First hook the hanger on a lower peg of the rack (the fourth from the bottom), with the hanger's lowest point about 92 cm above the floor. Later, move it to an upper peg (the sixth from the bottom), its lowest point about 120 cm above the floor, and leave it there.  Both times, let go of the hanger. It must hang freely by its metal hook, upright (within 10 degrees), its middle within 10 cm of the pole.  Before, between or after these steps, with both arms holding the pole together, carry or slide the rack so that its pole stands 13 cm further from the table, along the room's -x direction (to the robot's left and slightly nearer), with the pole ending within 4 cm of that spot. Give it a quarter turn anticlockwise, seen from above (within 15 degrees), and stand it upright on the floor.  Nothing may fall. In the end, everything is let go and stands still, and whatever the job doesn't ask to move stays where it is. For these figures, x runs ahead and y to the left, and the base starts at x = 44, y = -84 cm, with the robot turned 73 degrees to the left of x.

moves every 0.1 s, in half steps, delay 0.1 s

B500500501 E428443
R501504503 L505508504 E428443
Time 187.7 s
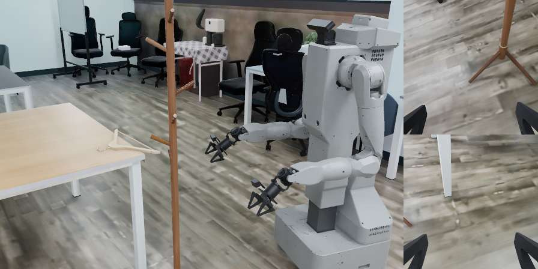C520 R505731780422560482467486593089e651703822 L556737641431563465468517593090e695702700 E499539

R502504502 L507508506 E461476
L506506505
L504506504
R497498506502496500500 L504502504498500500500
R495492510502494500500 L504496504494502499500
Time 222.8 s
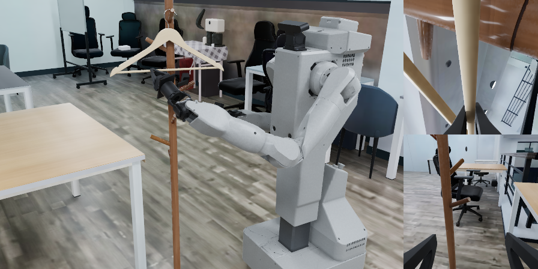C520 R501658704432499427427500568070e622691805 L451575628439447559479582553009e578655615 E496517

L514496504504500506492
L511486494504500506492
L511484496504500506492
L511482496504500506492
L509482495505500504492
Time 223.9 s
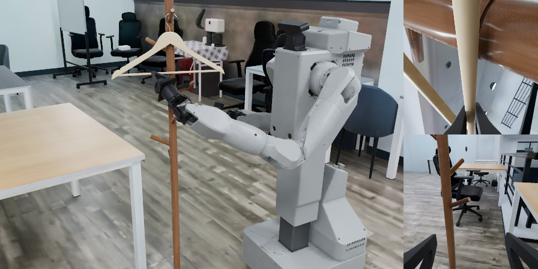C520 R501658704432499427427500568070e622691805 L452577630440447560479583552009e579657615 E496517

L510482493
L510480493
L508486497
L504490500
L503492499
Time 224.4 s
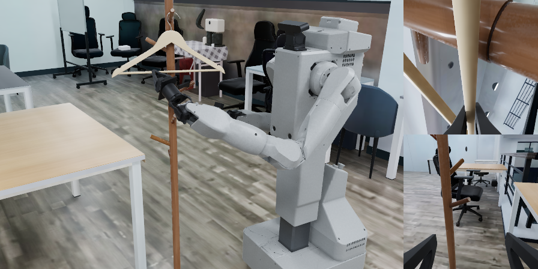C520 R501658704432499427427500568070e622691805 L452576629441446559478582553009e579656615 E496517

L503492499
L503492497
L503492497
L503494499
L503494499
L503492499
L503492499
L503494497
L503494497
L503494499502500501526
L503492499502500501526
L503492499502500501522
L504492500
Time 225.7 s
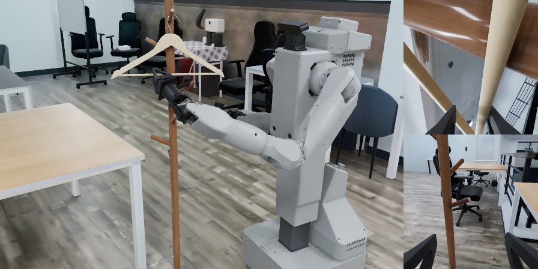C520 R501658704432499427427500568070e622691805 L452576629440446559478582553033e579656615 E496517

L504492500
L503494499
L503496497
L508502493
L512506488
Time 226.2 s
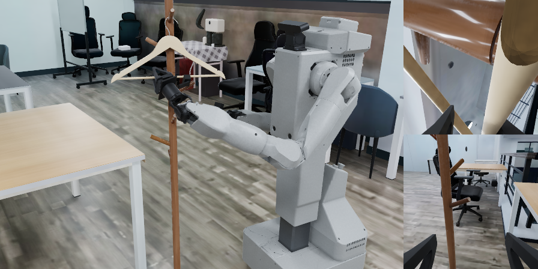C520 R501658704432499427427500568070e622691805 L453575629441445559478582553034e580657614 E496517

L527518475
L536530464
L549550454502502495500
L556568448503504488500
L565582448507506479506e593536450
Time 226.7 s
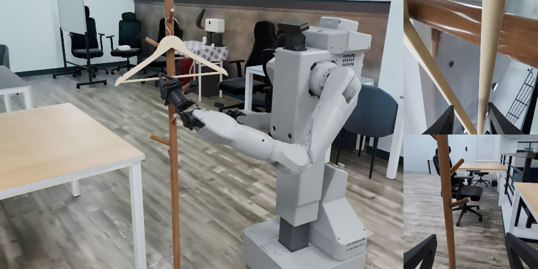C520 R501658704432499427427500568070e622691805 L462583622440446559481581556034e590662609 E496517

L568592447510508474506
L572602447512510468508
L572608451512510464505
L572610458513512462508
L568610461513512462505
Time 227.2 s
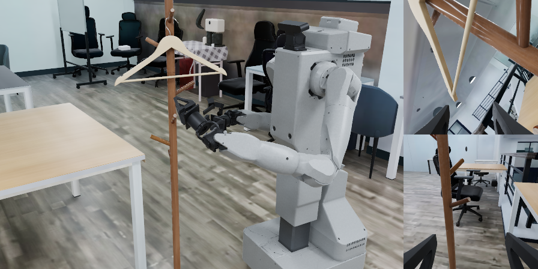C520 R501658704432499427427500568070e622691805 L477603611434455560506576564044e611668600 E496517

L552614473515510463507
L536622488513512462500e567520497
R499500497 L518630508515514463506e543524511
L504630520516512465500
R494494484 L496634523515510463506
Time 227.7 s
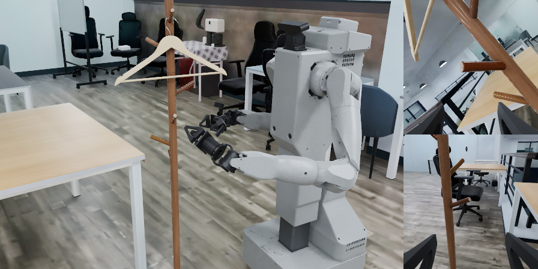C520 R501658704432499427427500568070e621692804 L486633609429471564538560570055e628673597 E496517

R489488471 L497632521515512463500
R479478449 L497628521516512465506
R471470439 L495628520516512465500
R468464426 L496630524516512464505
R465460423 L494630524516512464500
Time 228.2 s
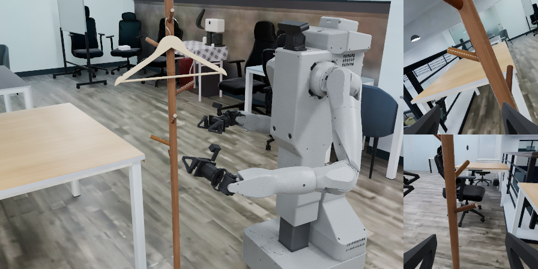C520 R498656694432500426426500568070e614696797 L485662613429484569560538570062e630676601 E496517

R464458420 L494628524514510465506e477522536
R463458422 L493628525514510465500e469522539
R463458422500500500500 L492612527514510469505
R464460420 L494600524513510471500
R464458420 L493568515509506480500
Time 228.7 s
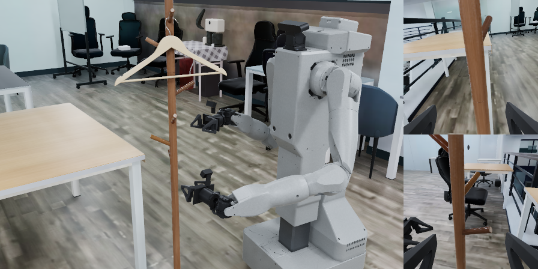C520 R491648674433500426426500567070e598702778 L485695619434497575574509566070e625680608 E496517

R466460421 L490536507507502490500
R469464429 L491508500
R472468437 L494498499
R480476456 L496496500
R486482472 L497498501
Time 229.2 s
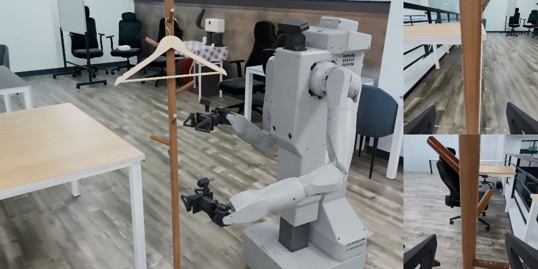C520 R484641656433500426426500567070e585702761 L485703621435499576576501565070e622681610 E496517

R492490488 L497498501
R495496496 L497496501
L497496501
hold
hold
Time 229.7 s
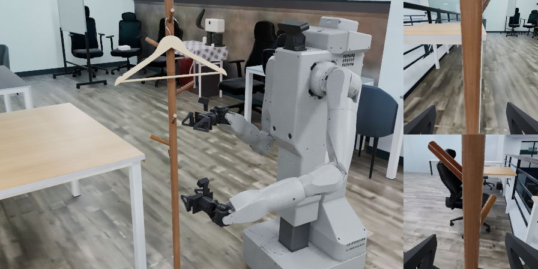C520 R483640654432500426426500568070e582702757 L484703621435499576576500565070e621681611 E496517

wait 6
R494500493 L491502509
R486500487 L485502518
R471498472 L469500539
R461498460 L461506557498502499500
R456496452497500501495 L455506565498502499495
R458494452497500501495 L453502565498502499495
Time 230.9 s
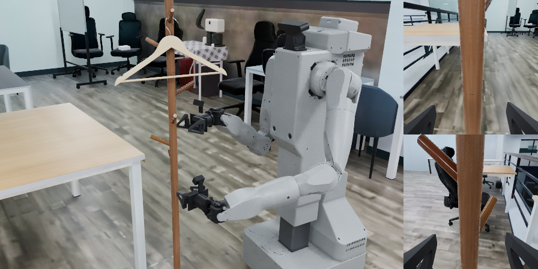C520 R477641649432500427427500568070e578701753 L478703628435499576576501565070e617682613 E496517

R462494457497500501492 L457500551500500500493
R466494463 L464500541
R471496467500500500494e461488485 L472502533500500500494
R475498469e461488489 L475502531
R482494477 L481502522
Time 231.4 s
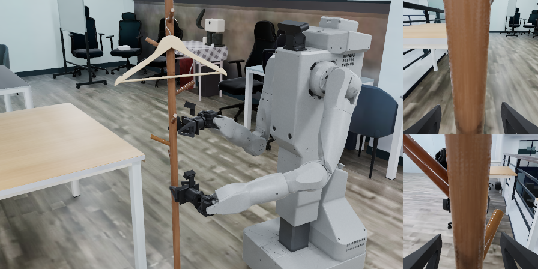C520 R469640639432500427427501568059e571698745 L470703639436499576576500564059e610682619 E496517

R483496490 L486500516
R491498496499500502460 L493502506497500501460
R496500498499500502460 L498504499498500499460
R500500500500500500460 L501504498498500499460
R500500500500500500468 L502502501500500500468
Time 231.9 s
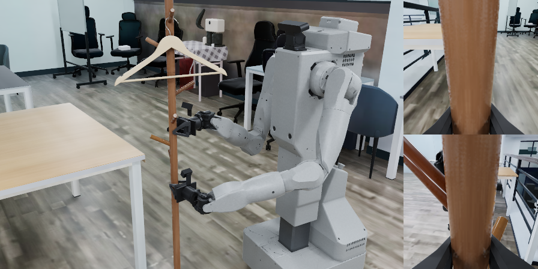C520 R466640637432499427427501568033e567697744 L467703642435499576576500565033e607682620 E496517

R500500500500500500468 L501502498500500500467
R500498500500500500468 L503504499500500500467
hold
L502504501
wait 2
R500496500 L501500498
R499492502 L501496498
R499484502 L502486501
R500478500 L502480501
R500468500 L502474501
R500460500e475492502 L504468502
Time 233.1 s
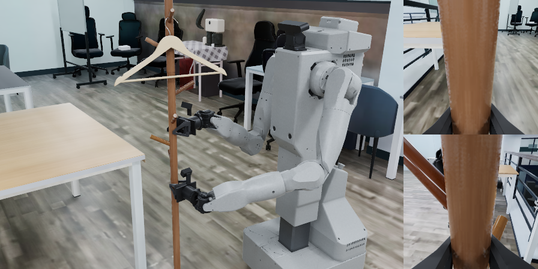C520 R466640636432502427427501568033e566696743 L467703642435501576576500565033e608682620 E496517

R503458497496492505490e469492510 L503464497501496503490
R504458495495486506490 L501464492500488504490
R510462487493474506490 L506470483501476507490
R516462479493468506490 L508470473501470507490
R519462473492462507490 L512470468501464507490
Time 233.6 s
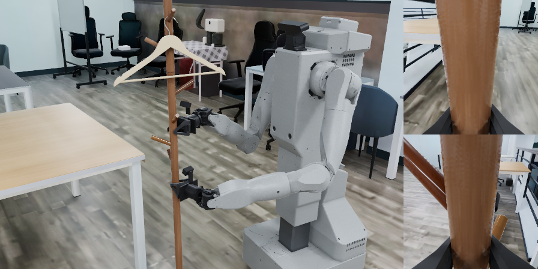C520 R467639634441505419419501559033e560695746 L468702640426503568568498574033e615684619 E496517

R520464474493460506490 L513470466501462507490
R521464472493458506490 L513470466500460509490
R520464474493458506490 L515470467500460509490
R520462474491458505490 L513468466500460509490
R520462474491458505490 L514468469501460507490
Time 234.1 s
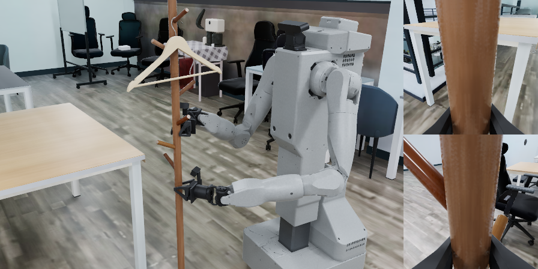C520 R473640626473504404404501527033e548690751 L471702632408504538538500592033e629691623 E496517

R520460474491458505490 L514468469500460509490e538526543
R520460476492458503490 L513468471500460509490e530526551
R520460476492460503490 L512466474500460509490
R520460476492458503490 L512466473500458509490
R520460474490458502490 L514466469500458509490
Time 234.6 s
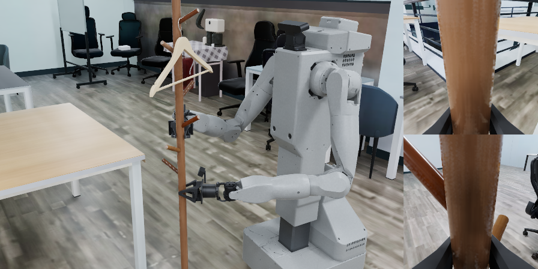C520 R479640619509504400400501491033e535682751 L475702624400504503503500600033e638696633 E496517

R520460474491458500490 L514466469499458508490
R520460476493460501490 L513466471499460508490
R520460474493458501490 L512466468499460508490
R523460473491458500490 L514466465498458510490
R523460473492458499490 L516466465497458507490
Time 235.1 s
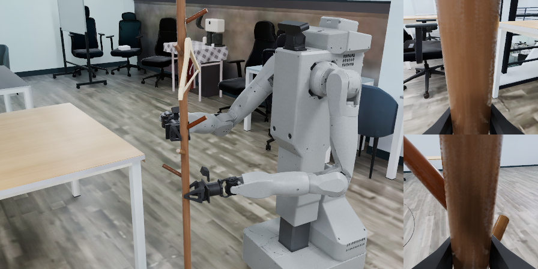C520 R484640613543504410410501457033e525672743 L480703616405504468468501595033e640700645 E496517

R523460473492458499490 L517466468497458507490
R522458475492458499490 L516464465497458507490
R521460477494466499490 L512466468494464508490
R518462480494472499490 L511468472494470508490
R511468485492482499490 L505472478495480506490
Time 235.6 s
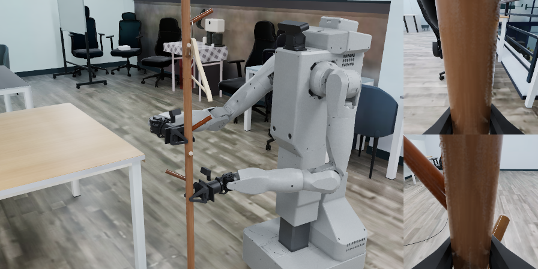C520 R490640608570504429429501430033e518660730 L485703610421504439439500579033e636702657 E496517

R505472489493488497490 L501478483495488506490
R502482495493496497490 L498486490495496506490
R502490496495498498490e489490506 L499494493495498506490
R503496499495498498490e489492510 L498500495496498505490
R502502501 L498506495
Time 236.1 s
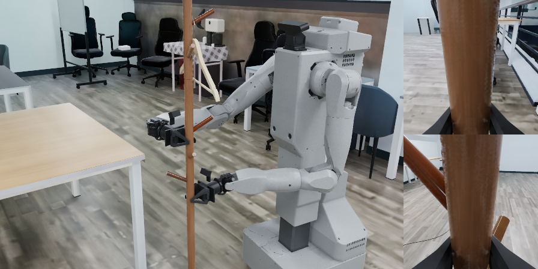C520 R491640607575502434434501425033e517656726 L485703608425501433433501575033e634702660 E496517

R502504501 L497504497
R502506501 L499506497
R503504499 L499504497
R504502500e497498507 L500504496
R504502500e497498507 L499504497
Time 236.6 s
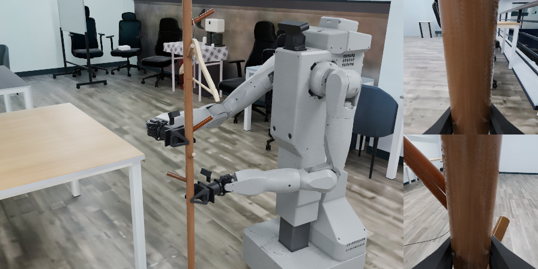C520 R491640607575501434434501425033e516655727 L485703608426498433433501574033e633702660 E496517

R502504501 L499504497
L500504496
L499504497
R504502502 L499504497
R504502502 L499504497
L499504497
L500504496
L500504496
L499504497
L500504496
R503500499497500501526 L500504496500500500525
R500500500497500501526 L500504496500500500525
R500500500500500500524 L500504496501500498524
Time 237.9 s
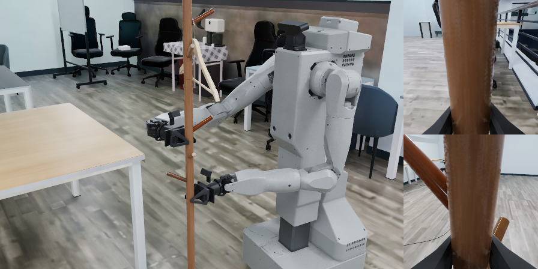C520 R491640607575500434434498425043e516655727 L485703607426499433433501574043e633702660 E496517

R498504499506500496506 L499496497500500500505
R496504500506500496500 L499494497
R496504500 L501496498
L501496498
R490504507503502497500 L507496503
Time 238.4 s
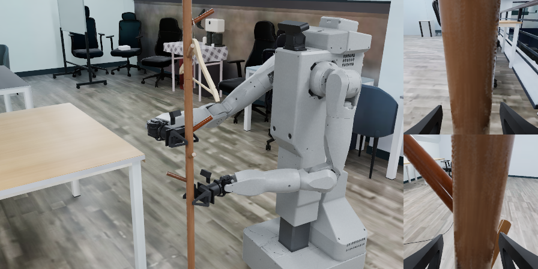C520 R491640607576500435435497424057e516655728 L485704607426499433433501574057e634702660 E496517

R483504512503504497500 L515496511500504500500
R466502526503508497510 L532498527500508500510
R448502542503512497510 L548498539500510500510
R436506550503514497513 L558510546499510497512
R438508551503514497509 L560512547499510497507
